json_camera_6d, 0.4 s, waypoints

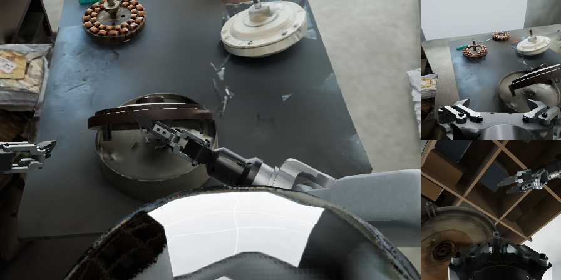R -104 -31 879, -88 -48 3, -2 -3 -100, 12. L -272 -7 868, 27 -23 93, 95 21 -22, 101. Camera 866, -5 -65 -76
{"right": {"position": [-0.104, -0.031, 0.879], "rotation": [-0.483, 0.875, -0.018, -0.021, -0.032, -0.999], "gripper": 0.012}, "left": {"position": [-0.272, -0.007, 0.868], "rotation": [0.147, -0.948, -0.282, 0.951, 0.214, -0.224], "gripper": 0.101}}

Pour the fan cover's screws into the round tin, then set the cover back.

{"right": {"position": [-0.103, -0.033, 0.878], "rotation": [-0.488, 0.873, -0.012, -0.021, -0.026, -0.999], "gripper": 0.000}, "left": {"position": [-0.272, -0.007, 0.868], "rotation": [0.147, -0.948, -0.282, 0.951, 0.214, -0.224], "gripper": 0.101}}
